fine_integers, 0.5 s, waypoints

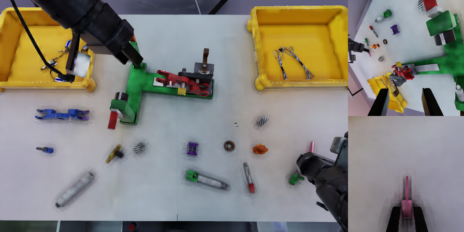R 190 -412 15, 52 -22 -82, -37 -93 1, 14. L 383 101 234, -25 -52 -81, 44 69 -58, 43. Camera 143 3 602, 29 0 -96, 1 -100 0
18978,-41156,1477,28360,-5391,8768,1369,38286,10062,23392,-7800,-27887,9129,4301

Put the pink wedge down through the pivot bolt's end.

18979,-41155,1471,28377,-5387,8781,0,40991,18573,29624,1530,-27914,12644,4324
